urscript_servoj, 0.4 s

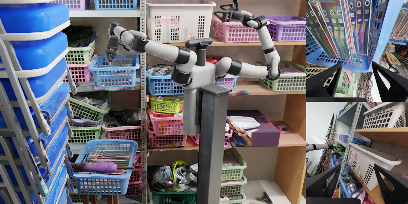R joints -152 128 -54 -132 119 53 -16, 103 -193 915, 88 43 20, 36 -88 31, 89. L joints -105 55 -76 -70 5 -23 -84, 537 295 616, 25 9 -96, -83 53 -16, 79. Torso joints 706. Base. Camera -1289 1221 1061, 78 -53 -34, -56 -83 0
servoj([-2.6492, 2.2316, -0.9475, -2.2960, 2.0822, 0.9201, -0.2766]) # right
rq_move(2) # right
servoj([-1.8362, 0.9546, -1.3258, -1.2238, 0.0850, -0.4098, -1.4637]) # left
rq_move(32) # left
set_torso([0.706])
set_base([0.000, 0.000, 0.0000])

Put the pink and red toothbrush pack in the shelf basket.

servoj([-1.9478, 1.0728, -1.4730, -1.3048, 0.1355, -0.4556, -1.4358]) # left
